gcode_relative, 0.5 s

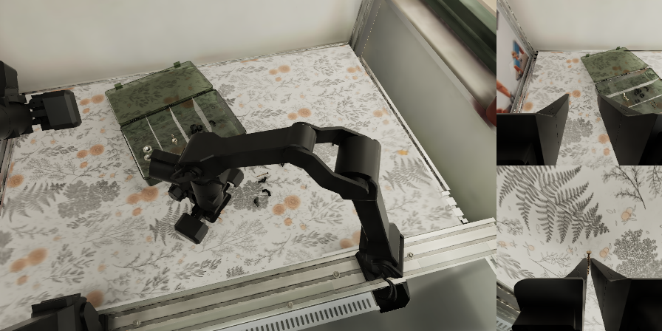R 188 19 38, 0 0 -100, 73 -68 0, 2. L 352 300 282, 74 -1 -67, -2 -100 -1, 35. Camera -119 7 716, 52 -12 -84, -23 -97 0

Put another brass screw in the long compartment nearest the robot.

T1 G91 G1 X40.2 Y-6.4 Z29.0 A1.5 B-1.2 C-4.1 S0.0
T2 G91 G1 X0.0 Y0.0 Z0.0 A0.0 B0.0 C0.0 S35.1
